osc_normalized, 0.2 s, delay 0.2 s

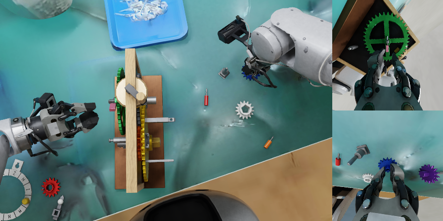R 432 -308 35, 0 -1 -100, 34 -94 1, 13. L 421 130 150, 6 -97 -22, 69 -12 72, 17. Camera 233 5 946, 17 -5 -98, -30 -96 0

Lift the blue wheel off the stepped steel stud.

[-0.001, -0.003, -0.027, 0.000, 0.000, 0.000, 1.00, 0.000, 0.000, 0.000, 0.000, 0.000, 0.000, 0.72]
